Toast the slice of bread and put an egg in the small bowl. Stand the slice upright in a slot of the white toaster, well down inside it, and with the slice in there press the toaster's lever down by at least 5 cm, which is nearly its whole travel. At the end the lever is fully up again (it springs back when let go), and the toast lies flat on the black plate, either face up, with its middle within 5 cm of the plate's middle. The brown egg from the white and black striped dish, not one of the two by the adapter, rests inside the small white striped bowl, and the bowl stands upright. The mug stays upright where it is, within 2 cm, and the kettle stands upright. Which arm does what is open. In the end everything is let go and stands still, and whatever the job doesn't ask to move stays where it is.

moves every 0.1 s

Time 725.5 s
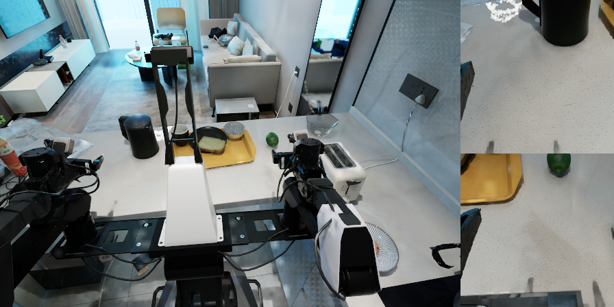C541 R552629398497531595600496505101 L386624390497525597599511500101

R508498501498506495473
R517497503496513489473 L500498500
R523495504494517487484 L500497500
R525496503493518487500
R523497501492516488500
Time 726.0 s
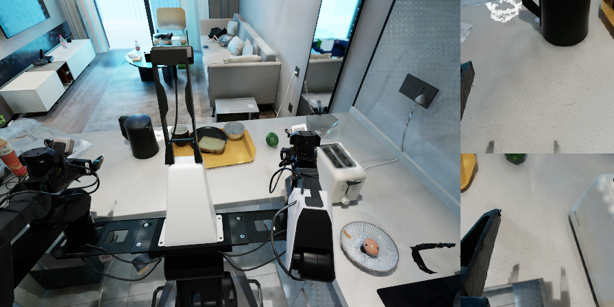C541 R560627399521538590597477487075 L386624390497525597599511500101

R524497500491517488500
R524498500489516489500
R527498499488517490500
R526499498486516492500
R526499497486515493500
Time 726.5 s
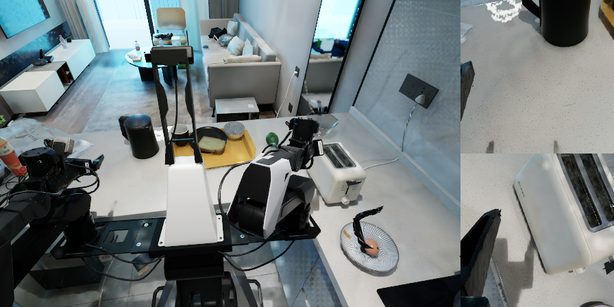C541 R571626398549548573585456472075 L386624390497524597599511500101

R529500494485516494500
R529501494484515495500
R529502493483514498500
R530503490483514499500
R532504487483513502500
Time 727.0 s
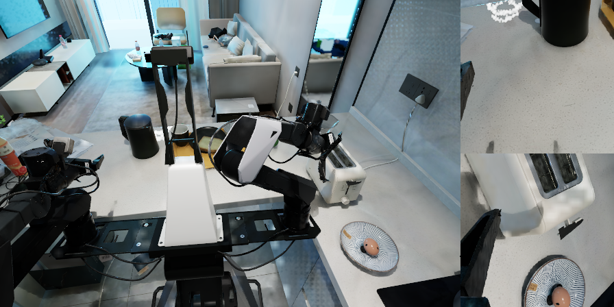C541 R583626396563562547577443472075 L386624390497524597599511500101

R536504482484515504500
R538505478485516506500
R535508478486513509500
R533509476488511510500
R531510475490510511500
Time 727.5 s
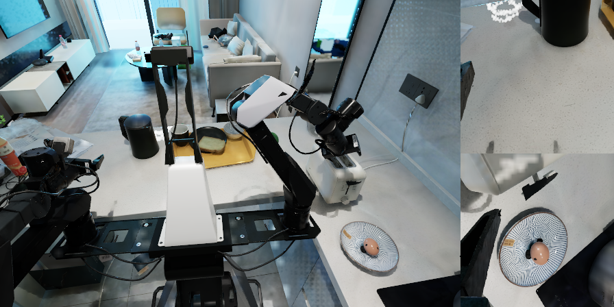C541 R600629386561578518579445472075 L386624390497524597599511500101

R528512473493509512500
R526513473494508513500
R524514470496507513500
R523515471498506513500
R521517469500506512500
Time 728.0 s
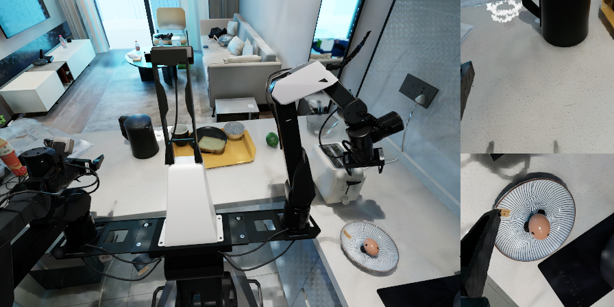C541 R611635374544589507587460470075 L386624390497524597599511500101

R519518469502505512500
R516520468503505512500
R515521468504504512500
R512522469505503511500
R511523470506503510500
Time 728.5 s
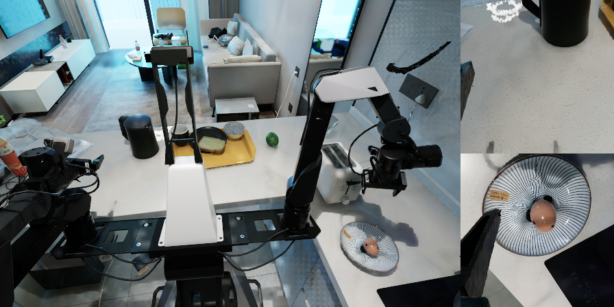C541 R619645360527596512592478467075 L386624390497524597599511500101

R508526471506503509500
R507528472507503508500
R506529474507502507500
R506530475507502507500
R503519484505502504500
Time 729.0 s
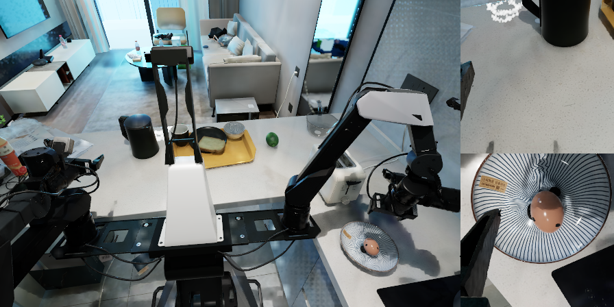C541 R622658349515596522593494464075 L386624390497524597599511500101

R502518487504502503500
R502518488503501502500
R502521487503501502500
R501513492503501502500
R502510494
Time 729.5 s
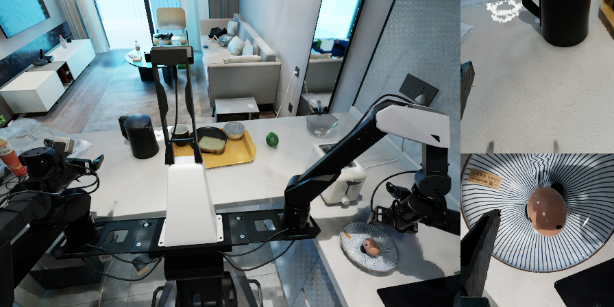C541 R623665345511595527593499463075 L386624390497524597599511500101

R502510494
R501510495
R500510496501501500500
R500508496
R499508496501501501500
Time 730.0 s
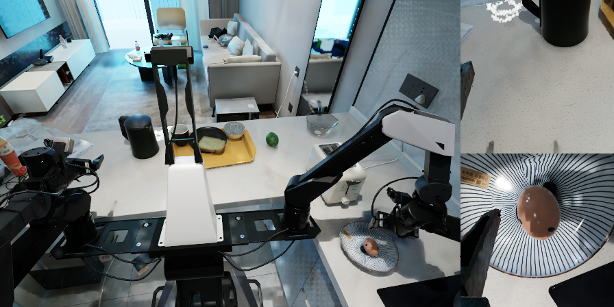C541 R624669343512595528593499463075 L386624390497524597599511500101

R500508496
R500508496
R500505497
R500502498
hold
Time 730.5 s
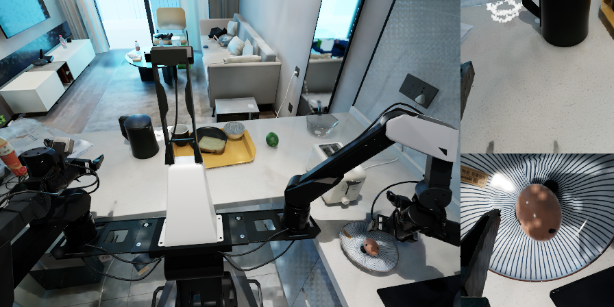C541 R624671343511595528593500463075 L386624390497524597599511500101

hold
R494510498501498500500
R489520497501496500500
R489516497
R491515498
R495516498500499500500
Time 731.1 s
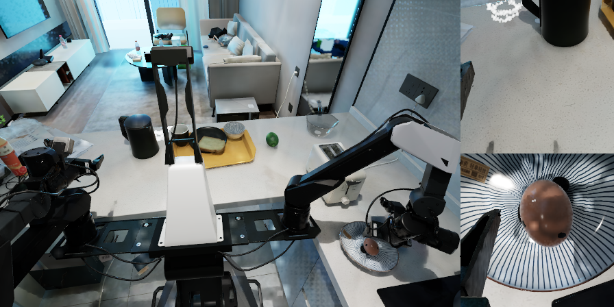C541 R622678341511595529594499467075 L386624390497524597599511500101

R494517499
R495511500
R497509500
R499509500
R498510500
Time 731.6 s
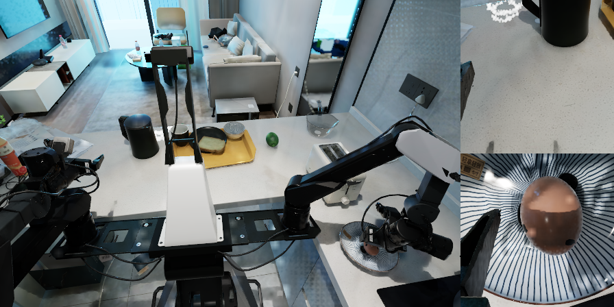C541 R620683341511595529595499468075 L386624390497524597599511500101

R498509501
R498508501
R498508501
R498508501
R499505501
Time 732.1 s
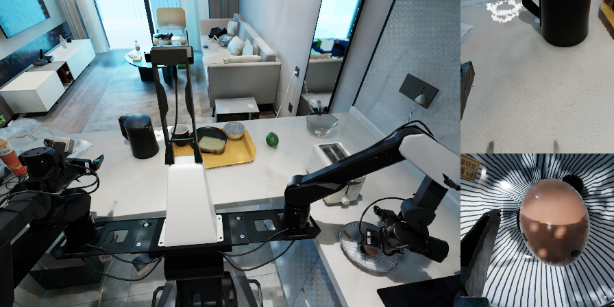C541 R620687341511595530595499468075 L386624390497524597599511500101

R499502501
hold
hold
R499500500500500500494
R499500501500500500494
R499500501500500500488
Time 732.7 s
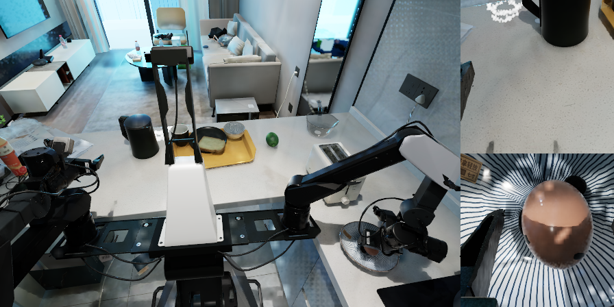C541 R620687341510595530595500468068 L386624390497524597599511500101

R500500500500500500488
R500500500500500500488
R500500500500500500488
R500500500500500500488
R501500500500500500488
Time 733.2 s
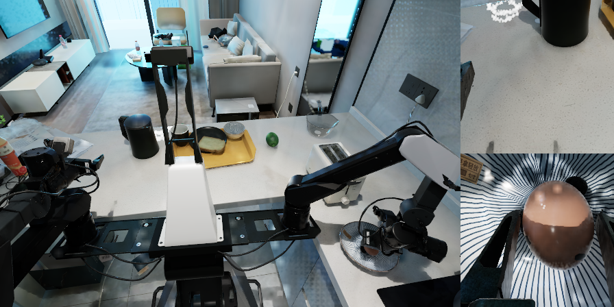C541 R620687341510595530595500468046 L386624390497524597599511500101

R500500500500500500488
R500500500500500500488
R500500500500500500494
R500500500500500500494
R500476505500499500494
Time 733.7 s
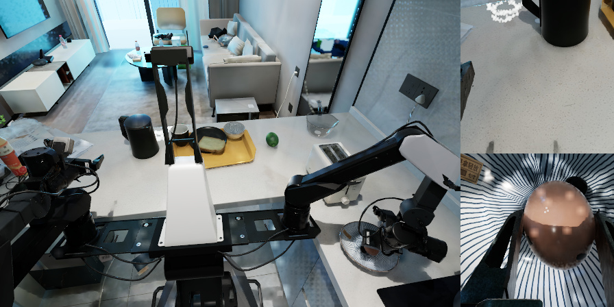C541 R619686341509595530595501467044 L386624390497524597599511500101

R500453510500499500504
R502443522501497498500
R504447532501495497500
R500452540502494498500
R500453544502493498500
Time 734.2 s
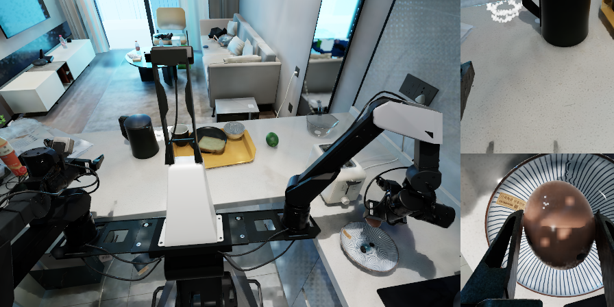C541 R618663356507594534596503473044 L386624390497524597599511500101

R500453544502493499500
R500453544502493499500
R499457543503493498500
R496460544503493498500
R492470539502494499500
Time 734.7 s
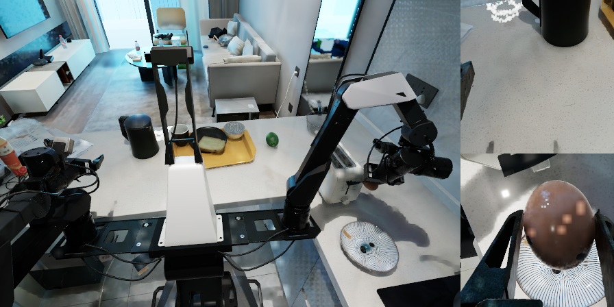C541 R617643376504592540598504482044 L386624390497524597599511500101

R491477535502495499500
R487483532502495499500
R485486533502495499500
R482490533502495499500
R480493533502494499500
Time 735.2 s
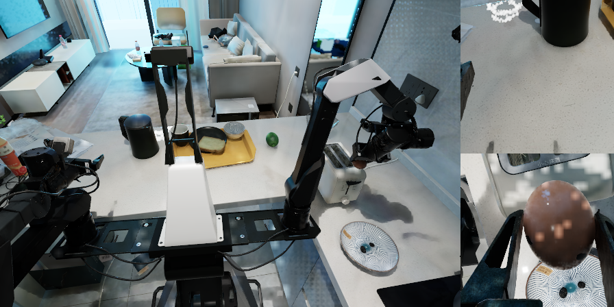C541 R611636392502590543599503489044 L386624390497524597599511500101

R478497532502494499500
R477500531502495499500
R476502530502495499500
R475503530502494499500
R475503530502494499500
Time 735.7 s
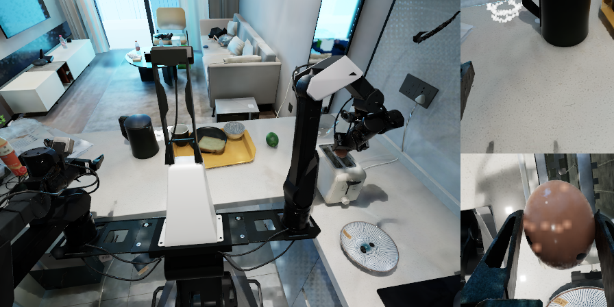C541 R601637408499589546600504495044 L386624390497524597599511500101

R475503530502494499500
R475503530502494499500
R475504530502494499500
R474504529502494499500
R474504529502494499500
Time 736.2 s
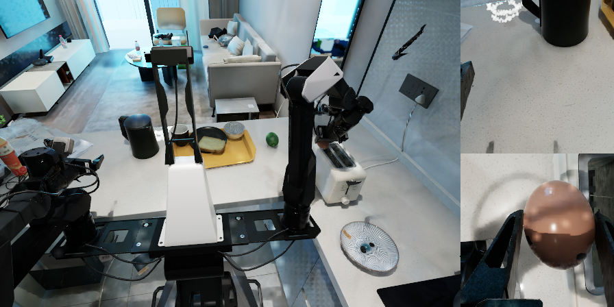C541 R590639422496587548600503501044 L386624390497524597599511500101

R473504529502494499500
R473504529503495499500
R473505528503495500500
R473505527502494500500
R473506527502495500500
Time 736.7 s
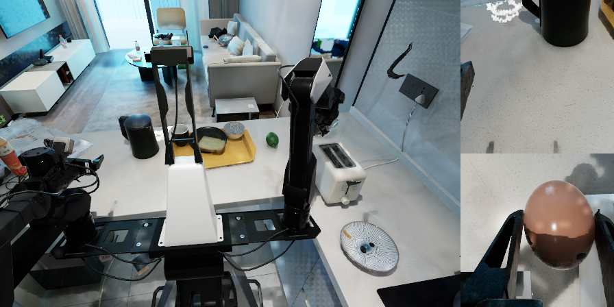C541 R578641436494586551600503507044 L386624390497524597599511500101

R472507528502495500500
R472508527502495500500
R472508527501495500500
R472508526502495500500
R472507527502496500500
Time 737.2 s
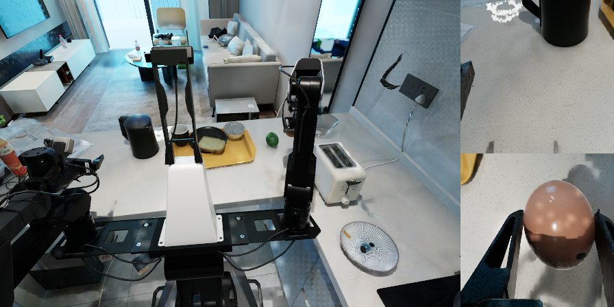C541 R565645448491584553599503513044 L386624390497524597599511500101

R472508527502496500500
R471508528502496500500
R471508527502496500500
R471508526502496500500
R472508526502496500500
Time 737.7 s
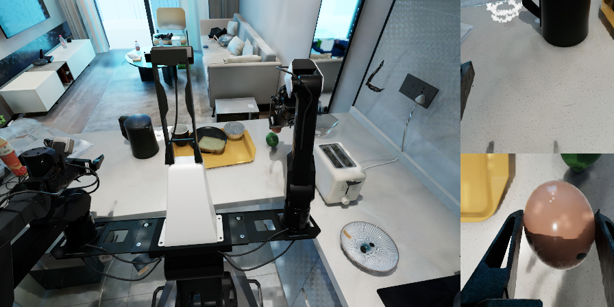C541 R552649461488583554598502518044 L386624390497524597599511500101

R471509526502496500500
R471509526502497500500
R471510525502497500500
R471510525502497500500
R471510525502497500500
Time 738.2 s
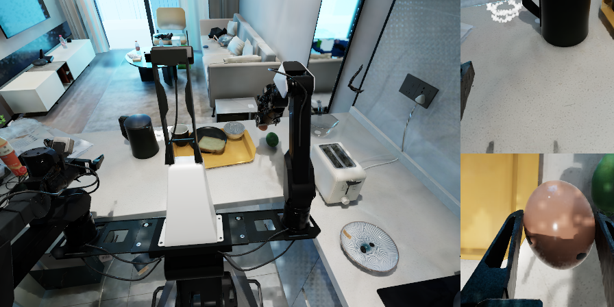C541 R539654473486582556597501523044 L386624390497524597599511500101

R471510525502497500500
R471510525502497500500
R470510525
R470510524501498500500
R470511523501497500500
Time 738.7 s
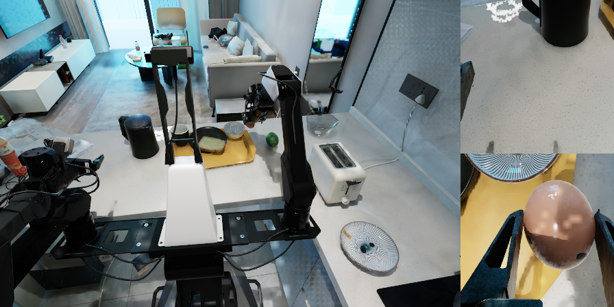C541 R525659485484580557596501527044 L386624390497524597599511500101

R471511523502497500500
R482507515
R484506513
R485506514500499500500
R482503516
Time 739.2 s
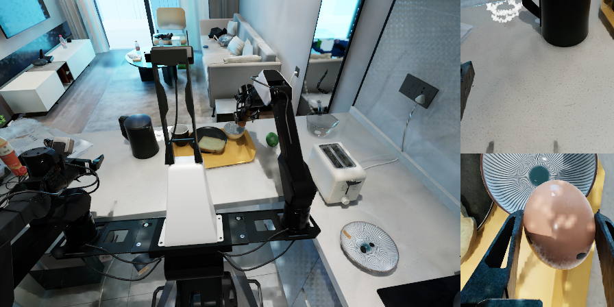C541 R516662492482580558596501529044 L386624390497524597599511500101

R489504509
R491504507501500499500
R492503508
R491502508501499500500
R493502507
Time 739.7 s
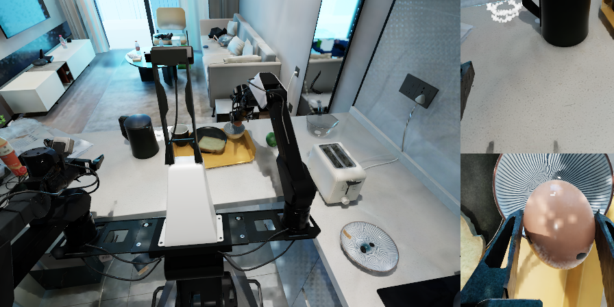C541 R512664496481579558595500530044 L386624390497524597599511500101

R494502506
R494502505
R494501505
R494501506501499500500
R496501504
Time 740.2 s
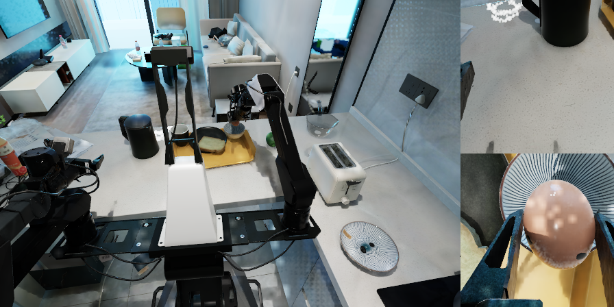C541 R509665498481579558595500531044 L386624390497524597599511500101

R499500502
hold
hold
hold
R500512506
R500526512500501500500
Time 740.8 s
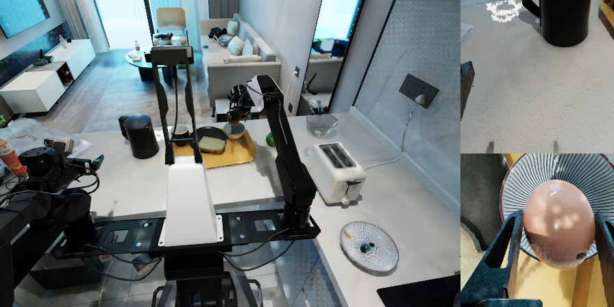C541 R508667500481578559595500531044 L386624390497524597599511500101

R501523508
R501524506
R501519508
R502518510
R502514505
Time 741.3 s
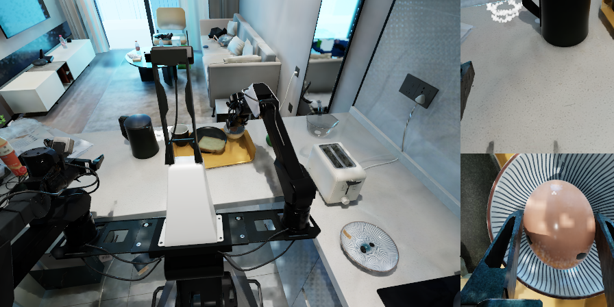C541 R507678502481579558595501531044 L386624390497524597599511500101

R502512503
R502510504
R501508506
R502508505
R502507504
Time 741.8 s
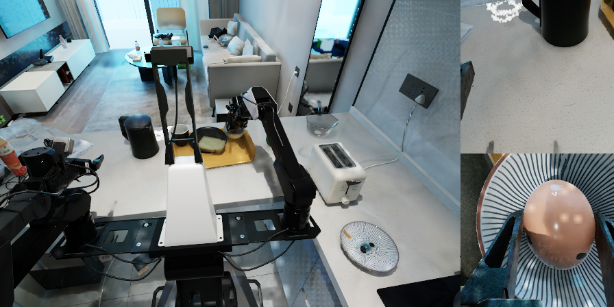C541 R507682503481579558595501531044 L386624390497524597599511500101

R502508503
R502508503
R502507503
R502504503
R503501503
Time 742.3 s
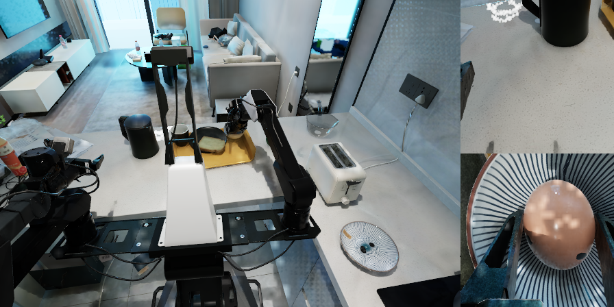C541 R507685504481579558595501531044 L386624390497524597599511500101

R503499502
R503499502
R502500501
R502500501
R502499501
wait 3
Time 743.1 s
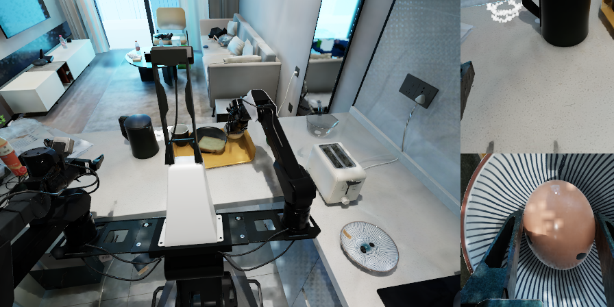C541 R507685504481579558595500531044 L386624390497524597599511500101

hold
R500500500500500500514
R500500500500500500514
R500501500500500500510
hold
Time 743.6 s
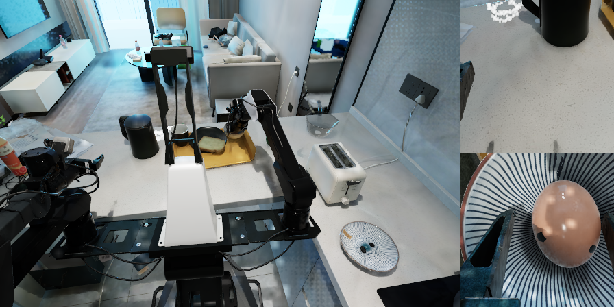C541 R507685505481579559595500531057 L386624390497524597599511500101

hold
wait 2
R502479492
R504458484
R505445483499504507500
R505445484498508514500
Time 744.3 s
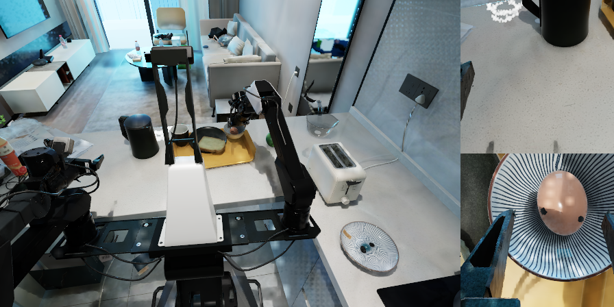C541 R508671500477578558596507528057 L386624390497524597599511500101

R503464484496508516500
R502481483495508515500
R500499485494508515500
R497506485494508516500
R496509486495509516500
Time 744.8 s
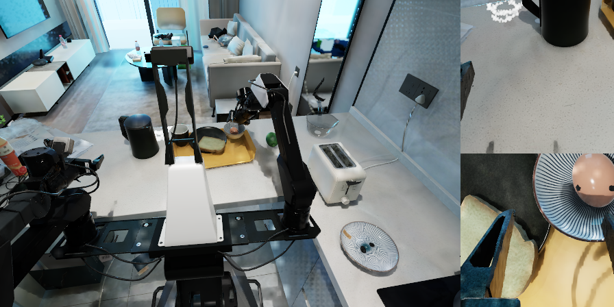C541 R506665492463574556592537513057 L386624390497524597599511500101

R496510485495508515500
R495508486495508515500
R496508487495508516500
R495509487496508516500
R496510486495508515500
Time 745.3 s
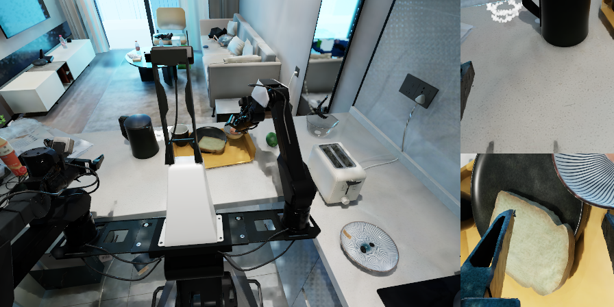C541 R503668486450566557578562497057 L386624390497524597599511500101

R495510485495508515500
R495510485495508515500
R497509489496504509500
R497509490496504508500
R496506492497505510500
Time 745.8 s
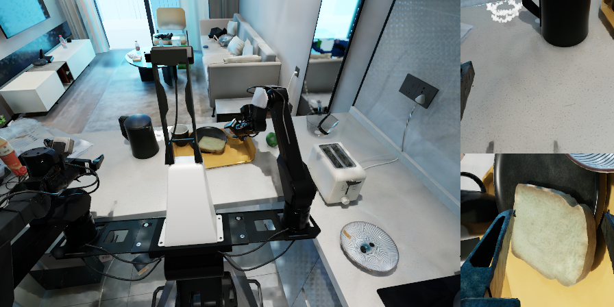C541 R501670482443557559562577485057 L386624390497524597599511500101

R496507491497504509500
R498507493497503505500
R498505494498503505500
R497504494498503507500
R496507492497503507500
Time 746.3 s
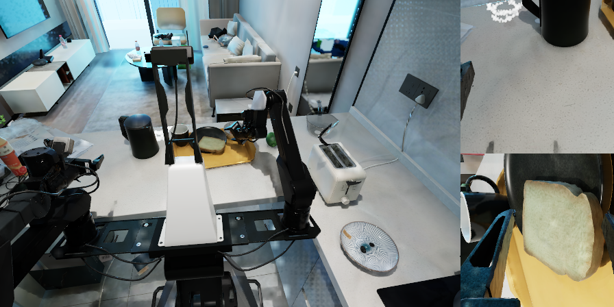C541 R500672479440552561551583479057 L386624390497524597599511500101

R496507491497503507500
R496505493498502506500
R497504495498501503500
R499503498
hold
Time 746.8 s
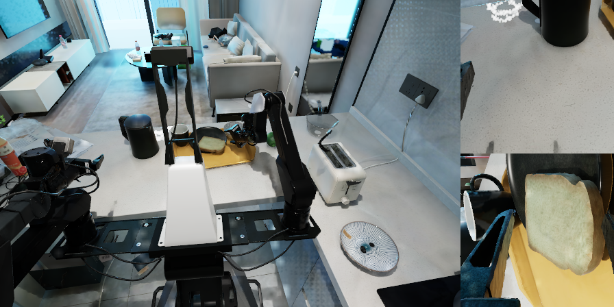C541 R499673477439550561545586476057 L386624390497524597599511500101

hold
hold
R495507490499500503494
R491513481498501506494
R489520473496500506488
R490520473496500506490
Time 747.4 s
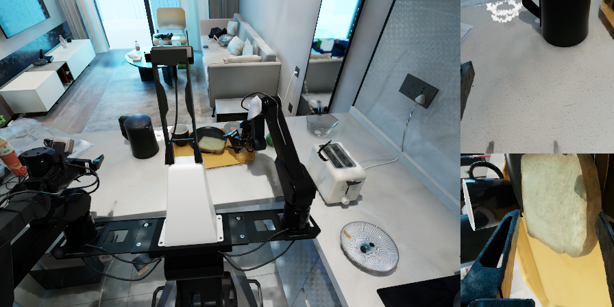C541 R496678471436546561538589473046 L386624390497524597599511500101

R494512484498500504494
R491512492498500503500
R488512497499500503500
R487511498
R489510501
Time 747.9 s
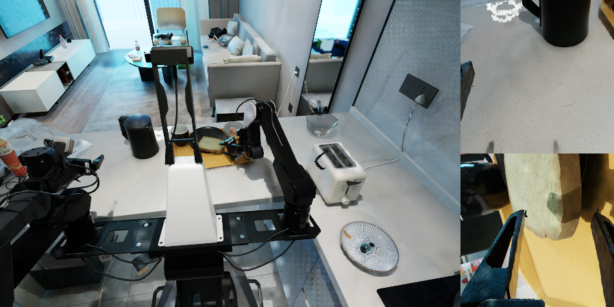C541 R491684467433545559534589471043 L386624390497524597599511500101

R491505506
R493503507
R494503506
R495504505499500501500
R494503505
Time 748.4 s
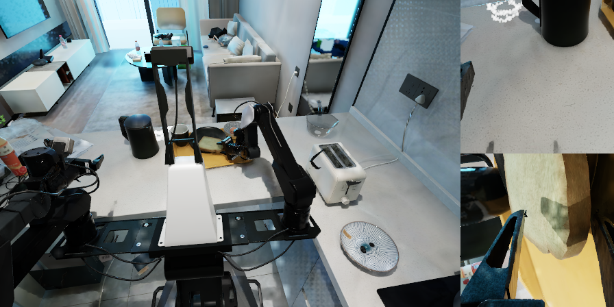C541 R488685470433544560533590471043 L386624390497524597599511500101

R495504505
R496502503
R498501501
hold
hold
hold
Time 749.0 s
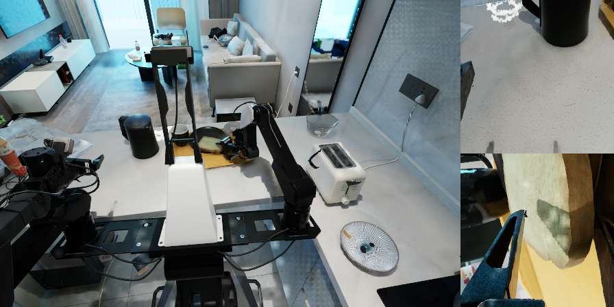C541 R487686471433544559533590471043 L386624390497524597599511500101

R500501500500500500460
R500501500500501500460
R500501500500501500472
R501502499499500499477
R501502499499500499478
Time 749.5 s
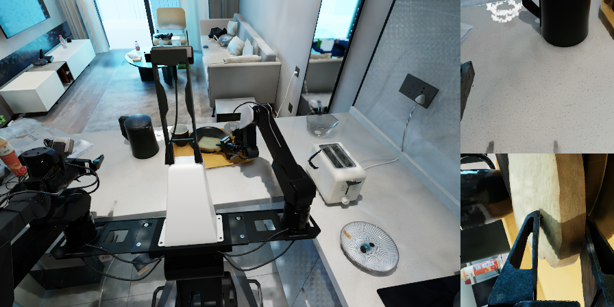C541 R487685471433543560533590471023 L386624390497524597599511500101

R501502499499500499478
R501478499
R502453499
R511438497502499497490
R521436495503498495482
